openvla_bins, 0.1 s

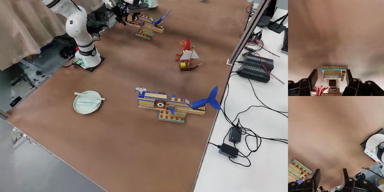R -91 -492 1007, -20 34 92, -91 27 -30, 48. L -165 -698 1503, 65 67 37, 48 -73 49, 59. Camera 901, -1 -57 -82

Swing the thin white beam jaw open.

128 128 128 128 128 128 139 128 128 128 128 128 128 171
